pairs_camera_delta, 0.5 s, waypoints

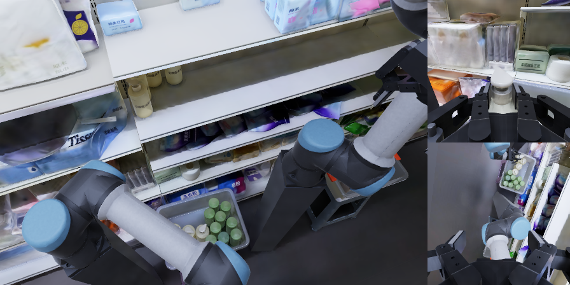R 270 -27 410, -1 43 90, -58 -74 34, 85. L -165 437 1310, -56 -53 63, 81 -50 30, 28. Camera 939, 0 -52 -85

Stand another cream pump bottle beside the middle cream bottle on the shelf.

R: position x=+0 y=+0 z=+0 rotation rx=-0.1 ry=+0.0 rz=+0.0 | L: position x=+3 y=-30 z=-48 rotation rx=-0.1 ry=-10.4 rz=-16.3 grip=-28
